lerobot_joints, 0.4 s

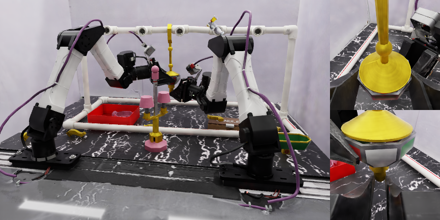R joints 21 130 55 86 -36 6, 454 -21 120, 53 84 15, 84 -54 2, 19. L joints -20 123 69 64 51 -8, 458 -6 187, 32 -94 11, -95 -33 -1, 76. Camera -589 -155 383, 94 15 -31, 16 -99 0
{"right_j1.pos": 21.2, "right_j2.pos": 129.9, "right_j3.pos": 55.3, "right_j4.pos": 85.9, "right_j5.pos": -36.0, "right_j6.pos": 6.0, "right_grip.pos": 20, "left_j1.pos": -20.3, "left_j2.pos": 122.8, "left_j3.pos": 69.1, "left_j4.pos": 63.8, "left_j5.pos": 50.7, "left_j6.pos": -7.5, "left_grip.pos": 82}

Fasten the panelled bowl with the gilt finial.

{"right_j1.pos": 18.2, "right_j2.pos": 133.0, "right_j3.pos": 61.8, "right_j4.pos": 83.9, "right_j5.pos": -49.6, "right_j6.pos": 9.7, "right_grip.pos": 4, "left_j1.pos": -20.5, "left_j2.pos": 122.8, "left_j3.pos": 69.1, "left_j4.pos": 63.4, "left_j5.pos": 50.3, "left_j6.pos": -7.6, "left_grip.pos": 67}
